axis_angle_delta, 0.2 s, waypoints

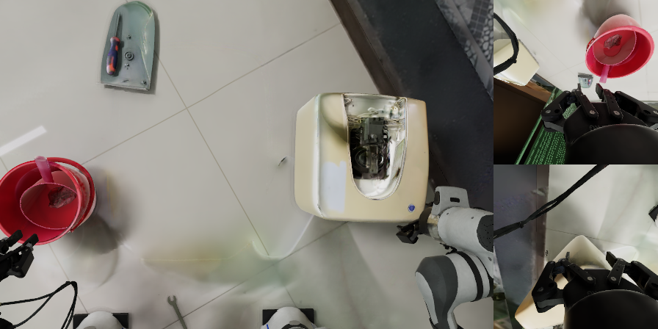R 389 -598 288, -1 -3 -100, -64 76 -1, 87. L 366 361 400, 54 -35 -76, 20 94 -29, 40. Camera 500 -78 1336, 3 -7 -100, 0 -100 7

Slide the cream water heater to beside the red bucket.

right position: -0.1 3.0 0.1; rotation: 0.89 -0.34 -0.29 1.5; gripper: 8.6
left gripper: 4.0
